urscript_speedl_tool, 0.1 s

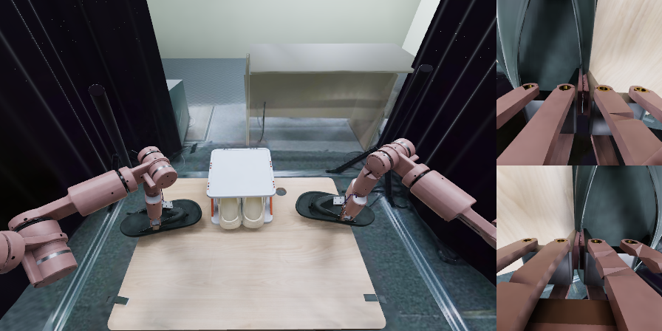R 336 709 500, 6 98 21, 23 -22 95, 1. L -324 708 465, -22 97 2, 32 10 -94, 1. Base. Camera 789, 0 68 74, 100 0 0

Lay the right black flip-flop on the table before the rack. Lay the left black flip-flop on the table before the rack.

speedl(in_tool([0.046, -0.043, -0.017, 0.04, 0.01, 0.21]), a=5) # right
rq_move(255) # right
speedl(in_tool([0.023, 0.041, -0.010, -0.09, -0.06, -0.29]), a=5) # left
rq_move(255) # left
set_base([0.000, 0.000, 0.00])
